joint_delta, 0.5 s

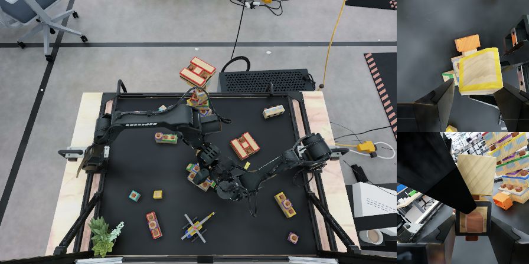R joints 22 116 60 34 73 52, -6 3 143, 79 60 -10, 47 -71 -52, 31. L joints 4 119 118 -75 6 -41, 9 8 170, -9 -24 -97, -72 -66 23, 41. Camera -295 17 1010, 41 0 -91, 0 -100 0

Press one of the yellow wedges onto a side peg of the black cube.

R500500500501500500469 L503516544475500502501
